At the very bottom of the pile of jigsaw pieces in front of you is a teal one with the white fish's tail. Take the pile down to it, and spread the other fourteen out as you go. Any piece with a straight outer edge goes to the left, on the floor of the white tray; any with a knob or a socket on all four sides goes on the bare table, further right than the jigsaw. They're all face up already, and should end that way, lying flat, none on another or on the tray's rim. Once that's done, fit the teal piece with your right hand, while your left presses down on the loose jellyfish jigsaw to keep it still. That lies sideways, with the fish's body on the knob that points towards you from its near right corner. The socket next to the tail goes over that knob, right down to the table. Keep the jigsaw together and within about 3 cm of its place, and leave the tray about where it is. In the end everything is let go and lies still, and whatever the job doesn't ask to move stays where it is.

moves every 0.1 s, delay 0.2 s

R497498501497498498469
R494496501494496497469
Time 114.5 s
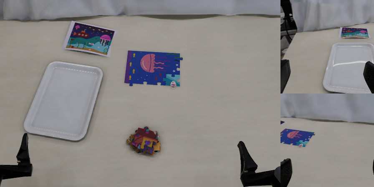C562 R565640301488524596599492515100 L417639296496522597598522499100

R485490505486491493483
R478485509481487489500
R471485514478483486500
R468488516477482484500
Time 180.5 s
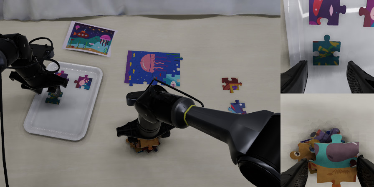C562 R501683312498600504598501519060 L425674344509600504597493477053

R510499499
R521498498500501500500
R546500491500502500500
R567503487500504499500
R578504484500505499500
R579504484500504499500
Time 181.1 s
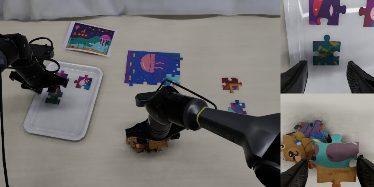C562 R510681310499600503599501517060 L425674344509600504597493477053

R580504484500504499500
R580505484500504499500
R580506483500503499500
R580506483500503499500
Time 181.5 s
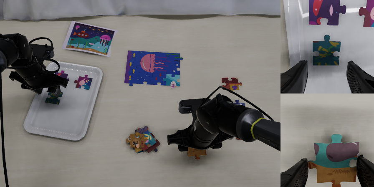C562 R537681304500600502599500510060 L425674344509600504597493477053

R572508484500502499500
R565509485500502498500
R546514489
R531519492
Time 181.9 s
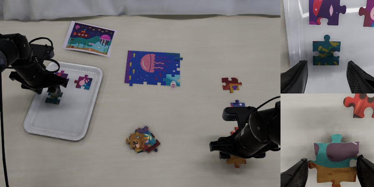C562 R563682298501600502600499504060 L425674344509600504597493477053

R516521496
R507522497
R502517497
R501513497
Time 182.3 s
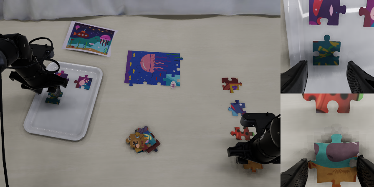C562 R573687297502600503600498504060 L425674344509600504597493477053

R501509496
R501507496
R501506495
R501506495
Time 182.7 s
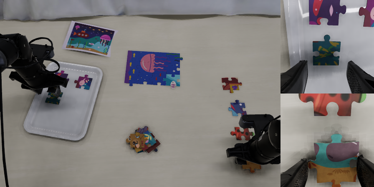C562 R573689297502600504600498504060 L425674344509600504597493477053

R501506495
R501506495
R500504496
R500502498
hold
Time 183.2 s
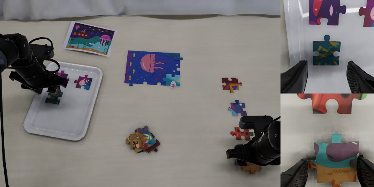C562 R574690297502600503600498504060 L425674344509600504597493477053

hold
hold
R500500500500500500514
R500500500500500500509
R500493500
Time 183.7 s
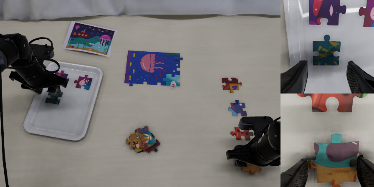C562 R574691296502600502600498504065 L425674344509600504597493477053

R499486499
R488479501499494500500
R476473504500488501500
R449477511500473501491
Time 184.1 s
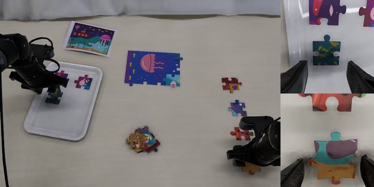C562 R573689296502600502600498505069 L425674344509600504597493477053

R427482514501461501491
R414487516501454501487
R410491515500452501490
R409494514500451500495
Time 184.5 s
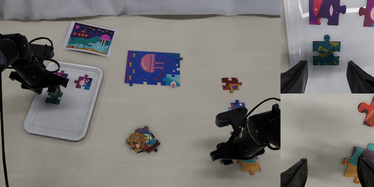C562 R556683300501600503593498537058 L425674344509600504597493477053

R409495513500451500500
R410495513500451500500
R410495513500451500500
R419495511499455500500
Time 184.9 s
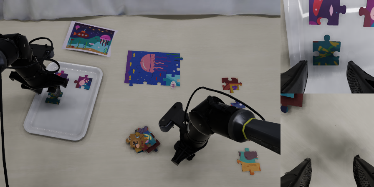C562 R525682307499600504558498581051 L425674344508600504597493477053

R427495508499459500500
R448496504499470500500
R464497501499480500500
R481501499499490500500
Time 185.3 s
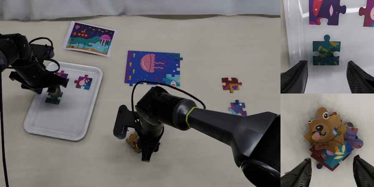C562 R498682312498600503512497599051 L425674344508600504597493477053

R489504498500495500500
R493504497
R494502498
R495499498
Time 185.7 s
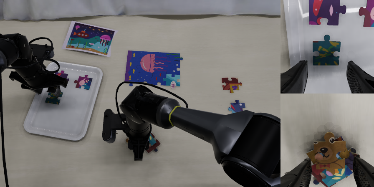C562 R492684312499600502499498600051 L425674344508600504597493477053

R495497499
R495497498
R495497498
R495497499
R496497500
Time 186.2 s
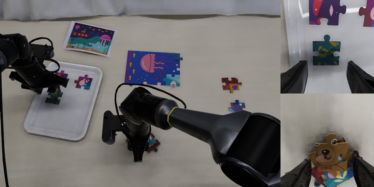C562 R492685312499600501499499600051 L425674344508600504597493477053

R497497500
R498498501
hold
hold
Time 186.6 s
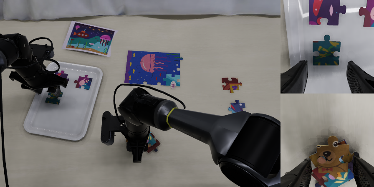C562 R491685312499600502498498600051 L425674344508600504597493477053

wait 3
R500502500
R501503500500500501500
R501505500
R501508499
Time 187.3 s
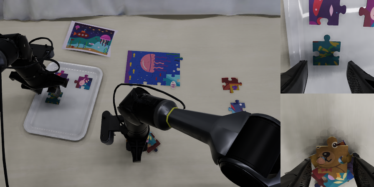C562 R491685312498600502498498600051 L425674344508600504597493477053

R502508498
R503508498
R504508498
R504507498
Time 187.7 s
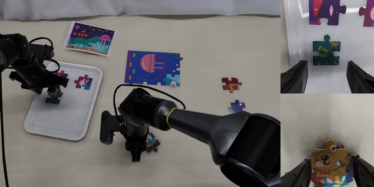C562 R490685312496600503498497600051 L425674344508600504597493477053

R504506498
R504506498
R504506498
R503505498
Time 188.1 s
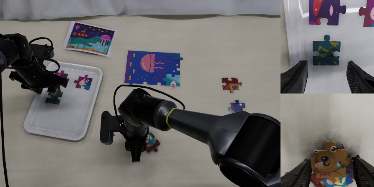C562 R490686312496600503498497600051 L425674344508600504597493477053

R502503498
hold
hold
hold
